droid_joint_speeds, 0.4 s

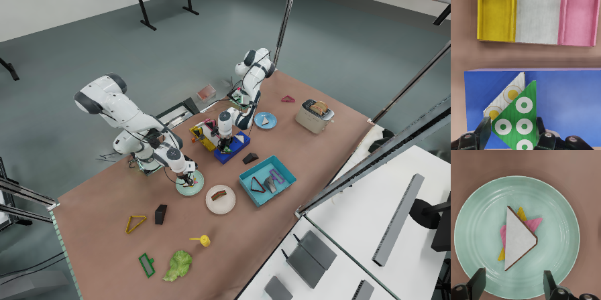R joints 22 -12 -8 -164 -4 151 -83, 344 -437 100, -1 0 -100, 98 18 -1, 64. L joints -26 42 -41 -95 33 125 100, 335 -64 103, 0 1 -100, -2 100 1, 50. Camera 871 -572 1204, -40 38 -83, 68 73 0

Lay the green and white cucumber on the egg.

[0.00, 0.00, 0.00, 0.00, 0.00, 0.00, 0.00, 0.23, 0.00, 0.00, -0.01, -0.01, 0.01, 0.00, 0.00, 0.41]
